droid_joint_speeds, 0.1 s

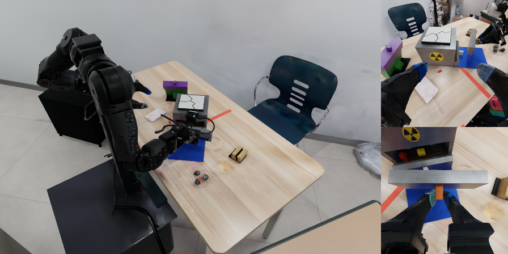R joints -2 31 -21 89 22 18 -31, 294 -110 85, 54 43 -72, 62 -78 0, 12. L joints 44 -33 -1 113 -14 -20 -8, 204 123 178, 77 -54 -33, -58 -81 -2, 93. Camera -124 -718 825, 41 61 -68, 83 -56 0

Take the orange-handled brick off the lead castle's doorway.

[-0.23, -0.05, 0.48, -0.42, 0.17, -0.43, 0.38, 1.00, 0.00, 0.00, 0.00, 0.00, 0.00, 0.00, 0.00, 0.00]
